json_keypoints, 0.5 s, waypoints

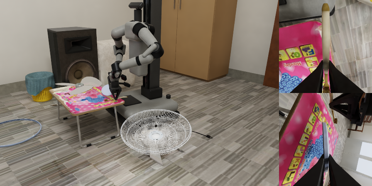R 292 27 377, 60 65 -47, 32 34 88, 8. L 322 192 330, -3 -1 -100, 13 99 -2, 9. Base. Camera 991 1697 968, -47 -81 -34, -87 50 0
{"right": {"points": [220.2, -50.9, 433.4, 287.5, 22.7, 365.2, 296.3, 32.0, 389.6]}, "left": {"points": [325.7, 193.7, 449.9, 324.0, 207.0, 329.7, 320.2, 177.7, 330.2]}, "base": [0.0, 0.0, 0.000]}

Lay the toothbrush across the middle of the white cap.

{"right": {"points": [245.7, 0.6, 427.5, 315.8, 73.5, 362.2, 322.2, 80.4, 379.9]}, "left": {"points": [367.4, 161.5, 513.4, 365.6, 170.5, 393.4, 364.5, 150.6, 393.5]}}
